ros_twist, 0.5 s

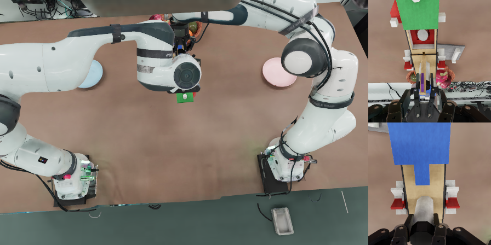R 422 -45 293, -31 0 -95, 1 -100 -1, 31. L 331 -37 383, 67 1 -74, -1 100 1, 45. Camera -203 -15 1121, 34 -2 -94, -8 -100 -1

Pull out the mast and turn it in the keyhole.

right_twist: {linear: {x: 0.002, y: 0.001, z: -0.001}, angular: {x: 0.00, y: 0.00, z: 0.00}}
right_gripper: {position: 0.000}
left_twist: {linear: {x: 0.000, y: 0.000, z: 0.000}, angular: {x: 0.00, y: 0.01, z: 0.00}}
left_gripper: {position: 0.045}
